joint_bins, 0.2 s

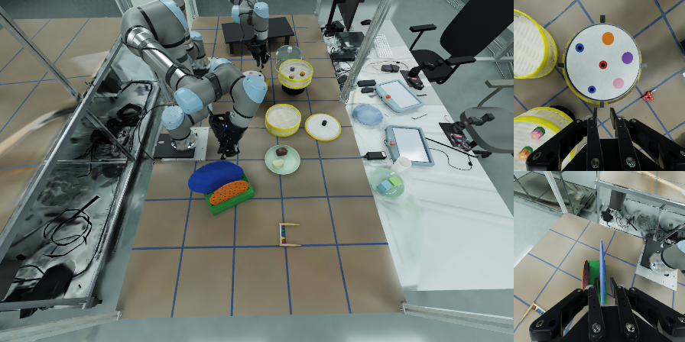R joints 43 -96 100 -86 -117 108, 285 -666 326, -46 -21 -86, -44 90 2, 30. L joints -106 -97 -105 -68 90 -250, 457 105 194, 0 1 -100, -81 59 1, 29. Camera 424 -1125 998, 0 49 -87, 100 -1 -1

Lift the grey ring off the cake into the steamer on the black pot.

128 128 128 128 128 128 85 128 125 125 134 128 128 85
